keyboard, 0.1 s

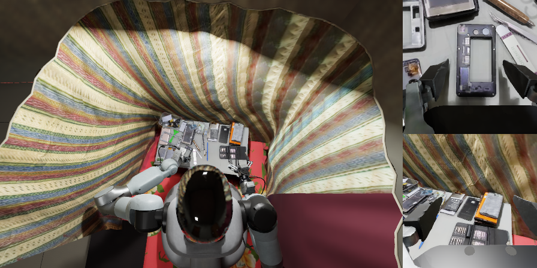R 217 1091 235, -15 27 95, 99 -1 15, 92. L -130 1314 287, 22 86 45, 90 0 -44, 75. Camera 1335, -1 95 32, 100 1 0

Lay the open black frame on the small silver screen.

L> f1 x26
